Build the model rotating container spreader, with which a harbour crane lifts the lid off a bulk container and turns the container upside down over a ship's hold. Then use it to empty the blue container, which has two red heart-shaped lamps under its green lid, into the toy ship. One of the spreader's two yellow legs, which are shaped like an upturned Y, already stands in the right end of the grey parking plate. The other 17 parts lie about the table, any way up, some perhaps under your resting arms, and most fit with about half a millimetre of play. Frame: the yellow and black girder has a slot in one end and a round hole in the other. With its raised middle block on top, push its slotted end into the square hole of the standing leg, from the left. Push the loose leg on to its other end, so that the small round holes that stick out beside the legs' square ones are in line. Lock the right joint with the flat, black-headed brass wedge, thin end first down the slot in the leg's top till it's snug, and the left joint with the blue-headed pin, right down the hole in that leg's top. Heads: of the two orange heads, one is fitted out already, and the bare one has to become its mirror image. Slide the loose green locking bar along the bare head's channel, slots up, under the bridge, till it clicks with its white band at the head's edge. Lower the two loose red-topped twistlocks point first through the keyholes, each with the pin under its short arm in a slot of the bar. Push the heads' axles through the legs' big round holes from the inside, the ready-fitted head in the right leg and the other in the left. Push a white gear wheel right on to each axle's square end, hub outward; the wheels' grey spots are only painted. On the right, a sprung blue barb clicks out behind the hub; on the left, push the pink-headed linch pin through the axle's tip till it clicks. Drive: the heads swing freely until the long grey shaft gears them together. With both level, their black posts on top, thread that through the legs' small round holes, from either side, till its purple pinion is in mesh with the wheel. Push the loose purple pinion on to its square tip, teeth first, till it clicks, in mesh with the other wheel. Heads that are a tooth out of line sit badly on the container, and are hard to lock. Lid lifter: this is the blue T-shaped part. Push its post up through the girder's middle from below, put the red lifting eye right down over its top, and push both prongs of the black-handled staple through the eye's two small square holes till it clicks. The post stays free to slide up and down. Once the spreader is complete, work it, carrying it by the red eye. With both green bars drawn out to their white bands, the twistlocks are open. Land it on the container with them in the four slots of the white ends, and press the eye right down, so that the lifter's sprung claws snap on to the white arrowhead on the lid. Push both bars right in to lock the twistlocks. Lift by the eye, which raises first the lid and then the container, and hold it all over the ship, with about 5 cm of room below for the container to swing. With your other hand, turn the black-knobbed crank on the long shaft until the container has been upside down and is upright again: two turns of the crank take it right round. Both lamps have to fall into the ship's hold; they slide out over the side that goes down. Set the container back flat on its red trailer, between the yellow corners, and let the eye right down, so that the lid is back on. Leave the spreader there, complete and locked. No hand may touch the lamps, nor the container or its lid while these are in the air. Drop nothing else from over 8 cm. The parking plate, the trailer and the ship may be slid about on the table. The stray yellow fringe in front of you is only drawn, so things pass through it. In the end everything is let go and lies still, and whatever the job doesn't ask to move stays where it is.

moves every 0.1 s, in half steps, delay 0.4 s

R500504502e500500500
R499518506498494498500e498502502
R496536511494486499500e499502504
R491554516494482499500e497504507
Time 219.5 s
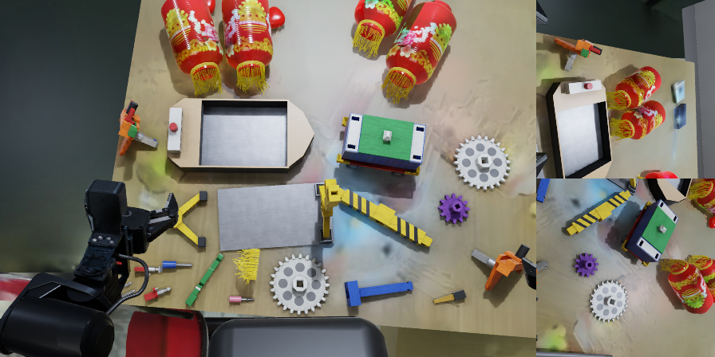C577 R608720275480582553593500536107e589706183 L441723302510561579599502486107e424714191

R488568523494478499500e495506507
R478582525494472501500e494506509
R470590526496470503500e494506509
R460596524497468505500e494508509
R449596522499468506500e494508511
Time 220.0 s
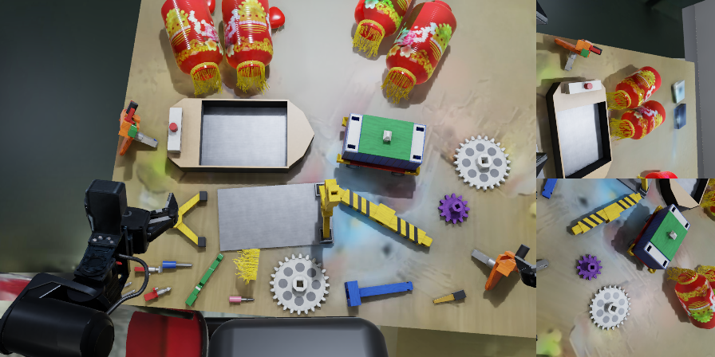C577 R608728278476584548589499546107e588706184 L441723302510561579599502486107e424714191

R441594522504468509500e492508512
R436590518508470511500e492508510
R435582513509472513500e492508510
R434572509509476515500e494506509
R436560506511480514500e494506509
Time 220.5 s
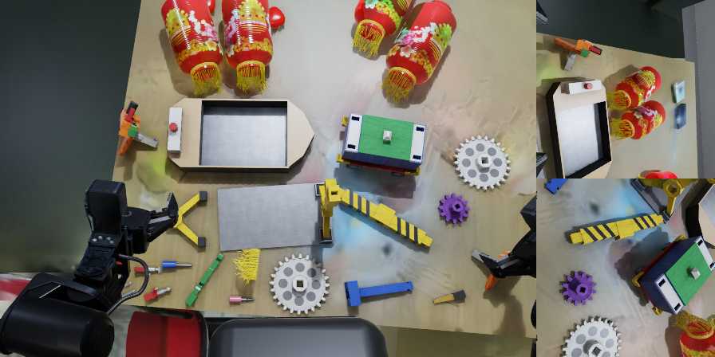C577 R598751284462584538572502569107e587708186 L441723302510561579599502486107e424714191

R444550503511484512500e495504507
R453538501510488510500e495504505
R463526499508492509500e497504505
R478514500503496507500e496502503
R490506500e498502502
